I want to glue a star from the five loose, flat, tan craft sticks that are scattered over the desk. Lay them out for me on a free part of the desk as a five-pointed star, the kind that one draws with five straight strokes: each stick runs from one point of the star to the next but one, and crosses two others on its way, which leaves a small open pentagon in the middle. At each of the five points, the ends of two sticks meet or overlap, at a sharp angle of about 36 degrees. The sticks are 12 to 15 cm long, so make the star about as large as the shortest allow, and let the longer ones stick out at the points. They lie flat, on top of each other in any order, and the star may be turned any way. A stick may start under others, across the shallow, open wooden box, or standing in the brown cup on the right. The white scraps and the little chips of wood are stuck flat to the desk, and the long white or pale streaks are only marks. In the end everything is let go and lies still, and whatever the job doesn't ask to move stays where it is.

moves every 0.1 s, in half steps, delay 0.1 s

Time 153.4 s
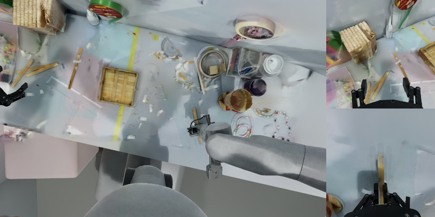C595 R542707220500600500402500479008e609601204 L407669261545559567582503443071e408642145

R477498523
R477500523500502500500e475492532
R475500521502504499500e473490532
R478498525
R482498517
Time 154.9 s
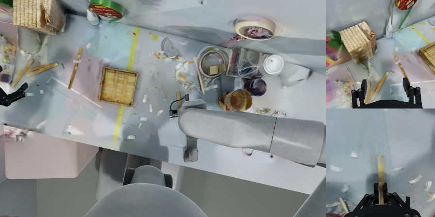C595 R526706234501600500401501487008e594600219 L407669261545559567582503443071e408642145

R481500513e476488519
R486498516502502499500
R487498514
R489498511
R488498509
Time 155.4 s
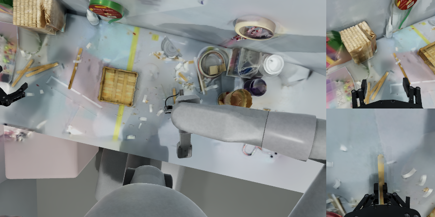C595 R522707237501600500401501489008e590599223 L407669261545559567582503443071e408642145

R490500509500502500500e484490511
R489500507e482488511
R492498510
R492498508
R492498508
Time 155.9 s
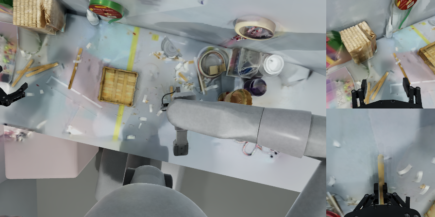C595 R520707239501600500401501490008e587598224 L407669261545559567582503443071e408642145

R492500508
R492500508
R491500506
R491502505
R491502505e486492508
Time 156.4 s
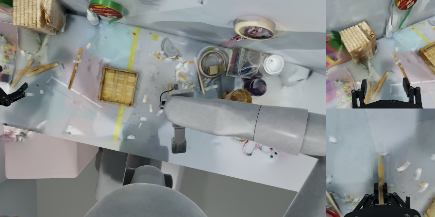C595 R519707241501600500401501490008e585598225 L407669261545559567582503443071e408642145

R489502505e486492508
R494500508
R495500505
R497500503
hold
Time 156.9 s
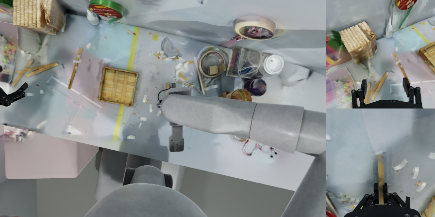C595 R517707242501600500401501490008e583598226 L407669261545559567582503443071e408642145

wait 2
R500512500
R502522499
R503520497
R501512498
R500506500500502500513
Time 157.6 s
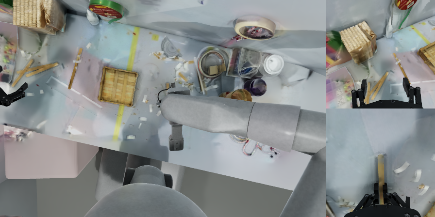C595 R517710242501600500401501490008e582599227 L407669261545559567582503443071e408642145

R500502500500502500513
R502502499500500500509
hold
hold
hold
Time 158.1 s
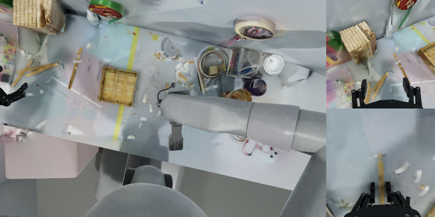C595 R517711242501600500400501490020e583599226 L407669261545559567582503443071e408642145

hold
R500486500
R500472500
R520458497
R541454489
R567446480502508499540
R584442473502514499540
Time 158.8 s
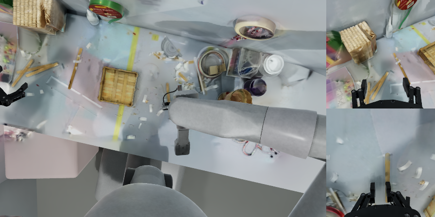C595 R523703239500600499400500491026e589594223 L407669261545559567582503443071e408642145

R590440473502518499538
R590440473500518500519
R590440473500518500508
R590440473502518499500e568454401
R590440471502518499500e563462390
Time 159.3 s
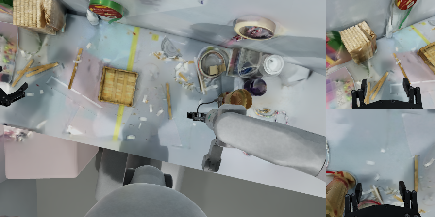C595 R545689230501600499400501504070e609584203 L407669261545559567582503443071e408642145

R588438474504518499500
R588438474504518499500
R586438473502518501500
R586438474502520501500
R585440477504520501500
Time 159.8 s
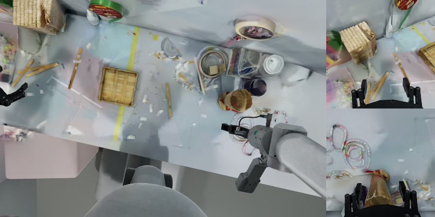C595 R568674221502600498402502518070e621581173 L407669261545559567582503443071e408642145

R580444482501518502500
R544468494501512502500
R521476515506504498500
R505488511
R501496504
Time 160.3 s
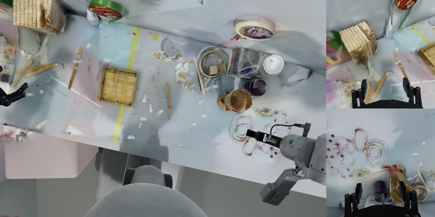C595 R580666218501600498404502527070e623585154 L407669261545559567582503443071e408642145

hold
hold
L505500505501502502500e497500503
L521500517504510505500e490504515
L542500534507524511500e475506532
L565500547512534515500e466506549
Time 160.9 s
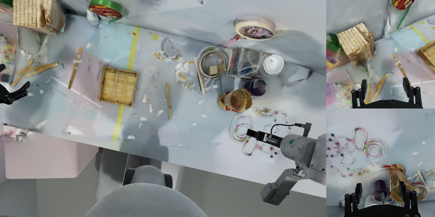C595 R580666218501600498404502527070e623585154 L410669263547560565579506439071e406642148

L581500553514542521500e459506561
L593502553515550525500e450502574
L599502550519558530500e445494586
L596508540520564536500e444484592
L589514530520566542500e445474596
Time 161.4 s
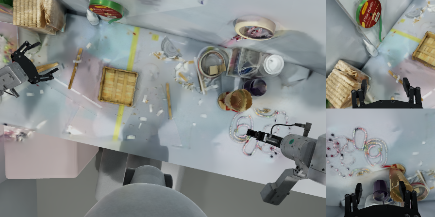C595 R580666218501600498404502527070e623585154 L432671276558564551541531414071e394641164

L574522519519566547500e447462595
L554528508518568551500e449450593
L525536501517566554500e453440587
L495540497515562554500e459432578
L467540494511556555500e464426566
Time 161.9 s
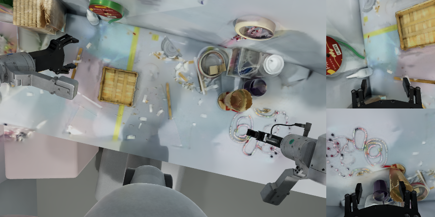C595 R580666218501600498404502527070e623585154 L445679278548583529468547418071e382630187

L444536492507550556500e470422556
L426530493504544553500e477424544
L415522492502538547500e481428530
L411514493501530541500e485436521
L422506494499522534500e490448515
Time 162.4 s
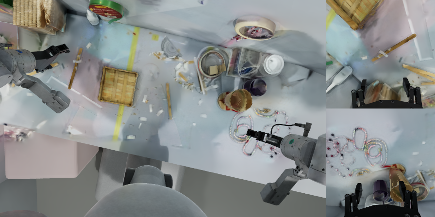C595 R580666218501600498404502527070e623585154 L429687276516597519421524444071e375612199

L439502496499516525500e494462510
L462500498498510515500e498476507
L484500500500502506500e499490504
L494498502
hold
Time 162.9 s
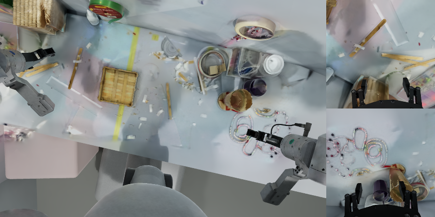C595 R580666218501600498404502527070e623585154 L418688275502598517413511452071e374605201

hold
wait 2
L502500501e501504502
L506506500500504500500e503506503
L515512500499508498500e504510505
L523518500499512496500e505512509
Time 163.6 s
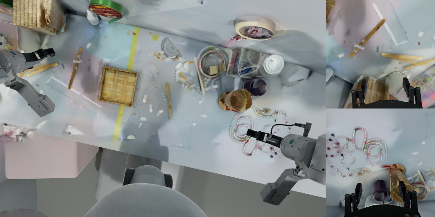C595 R580666218501600498404502527070e623585154 L419688275502598517412510454071e374605201

L528522503499514496500e506514515
L535526501498516494500e509516518
L542528501498520494500e510518522
L545530498497524497500e512516528
L548530500497528497500e513514534
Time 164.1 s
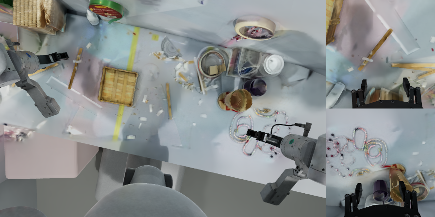C595 R580666218501600498404502527070e623585154 L427695274509599515406513468071e375608205

L548526500497530497500e516510535
L545526498498530499500e516506537
L541524497497530503500e517502541
L534522495497532505500e518496543
L526518497497532505500e517490541
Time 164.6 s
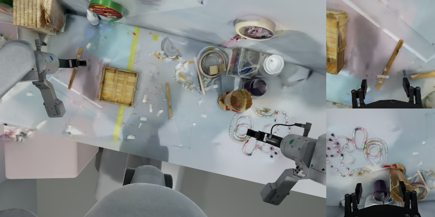C595 R580666218501600498404502527070e623585154 L438703272512599508401512494071e379610214

L514516496496530507500e517486539
L504512499496530509500e516484537
L496508501497526511500e515480533
L490506503499522511500e514478529
L486502504498520509500e511480524
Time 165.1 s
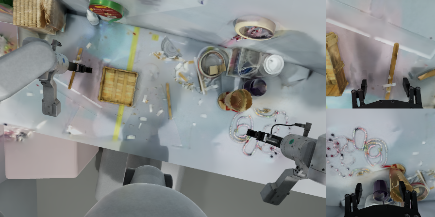C595 R580666218501600498404502527070e623585154 L439707270506600502402505519071e383606223

L485500504498516509500e509482518
L487500506500510508500e509486516
L493500504499506504500e505492511
L497498503e504496505
hold
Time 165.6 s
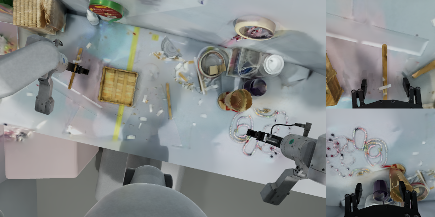C595 R580666218501600498404502527070e623585154 L436707270500600500404500529071e385603227

hold
hold
hold
L501504502500502500460
L501508502500502500460
L500510500500500500463
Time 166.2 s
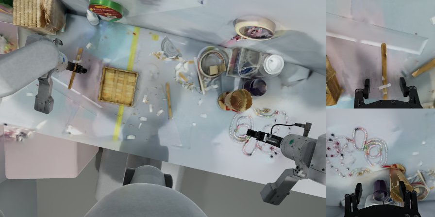C595 R580666218501600498404502527070e623585154 L436708271500600500405500530049e385603227

L499512498500500500482
L499512498500500500492
L499510498
L499508498
L499506498
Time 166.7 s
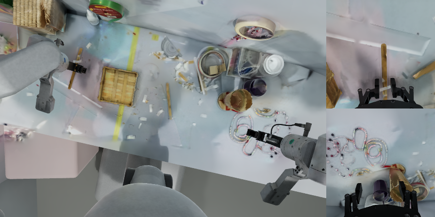C595 R580666218501600498404502527070e623585154 L436709271501600501405500530022e386603227

L499506496
L499504498
L499504498
L499504498
L499504498
L499504498
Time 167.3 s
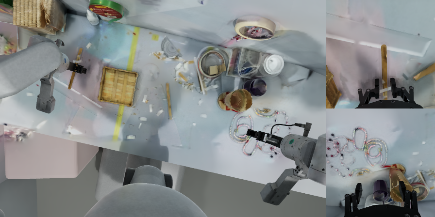C595 R580666218501600498404502527070e623585154 L436710271501600500405500530022e386604227

L500504500
L500504500
L500504500
L500506500
L500506500
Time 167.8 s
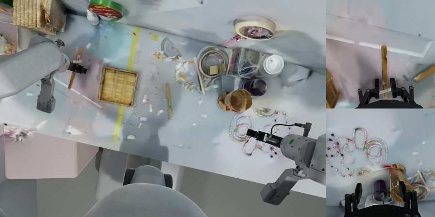C595 R580666218501600498404502527070e623585154 L436711271501600500405500530022e386604228

L499506498
L499506498
L500506500e506496509
L500500500
hold
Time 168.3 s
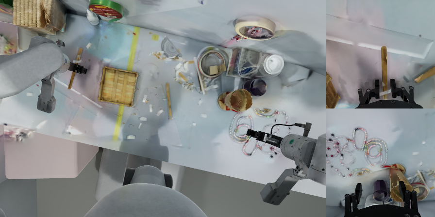C595 R580666218501600498404502527070e623585154 L436712271500600500405500530021e386604228

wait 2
L500504500
L500506500
L500508500500500500493
L500508500500500500493
L501508498
L501508496
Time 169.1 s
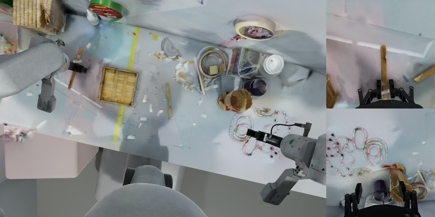C595 R580666218501600498404502527070e623585154 L436712272500600501405500530014e387603229

L500508494
L502506493
L502506493
L502506493
L502506493
L500506494
L500506494
L502506493
L502506493498500501495
L502506493498500501495
L502506493
L500506494
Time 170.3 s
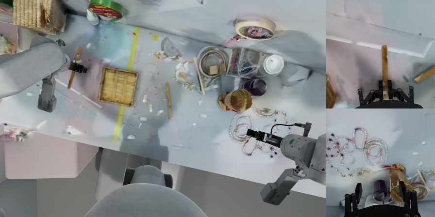C595 R580666218501600498404502527070e623585154 L436712272500600501405500530008e387603229

L500504494
L500504494
L500488494
L500472494
L508446500
L519428503
L546428496
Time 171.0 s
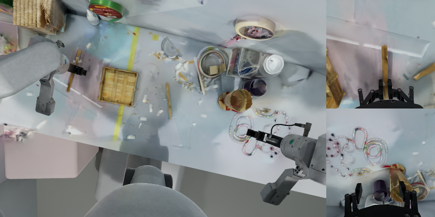C595 R580666218501600498404502527070e623585154 L437706269500600499405500530008e386601228

L565436488
L576440483
L579442485
L577442485
L576440483
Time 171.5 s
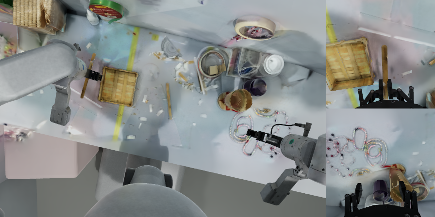C595 R580666218501600498404502527070e623585154 L454691263500600499404500529008e389597232

L576440483
L576440483e545452542
L546462494e530458527
L512484507
L499498504
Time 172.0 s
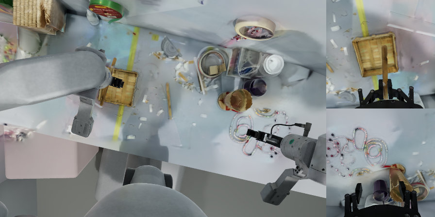C595 R580666218501600498404502527070e623585154 L469680259500600499405500530008e397591240

L499496504
L499496504
L499496504
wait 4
L505502503501502498500e500500500
L517506508503508497500e508500506
L533512514507514494500e519502516
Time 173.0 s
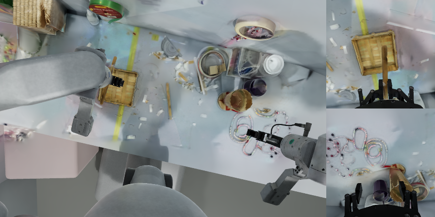C595 R580666218501600498404502527070e623585154 L470680260501600501405501531008e398591241

L550518517508524492500e529502523
L562526514508532492500e541502528
L573530511510536491500e551504534
L582532503510542491500e557504534
L585536491508550492500e565504534
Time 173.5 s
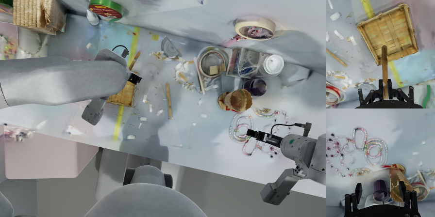C595 R580666218501600498404502527070e623585154 L486684265511599510417504556008e407591247

L584540479505554495500e571506533
L579542470503558497500e577506531
L574544459502560501500e580506528
L560544453500560506500e583508523
L548544448498558509500e581508517
